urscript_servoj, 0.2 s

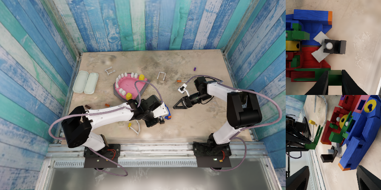R joints 9 94 51 -50 -60 -28, 224 -119 96, -17 85 -49, 49 -36 -80, 59. L joints -61 83 53 -33 6 10, 149 2 89, 12 -44 -89, -95 -31 2, 17. Camera -176 59 924, 50 1 -86, -1 -100 -2
servoj([0.1619, 1.6456, 0.8852, -0.8695, -1.0549, -0.4930]) # right
rq_move(89) # right
servoj([-1.0684, 1.4445, 0.9180, -0.5816, 0.1107, 0.1720]) # left
rq_move(207) # left

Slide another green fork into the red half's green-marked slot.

rq_move(87) # right
servoj([-1.0810, 1.4799, 0.9374, -0.4938, 0.0831, 0.1609]) # left
rq_move(250) # left
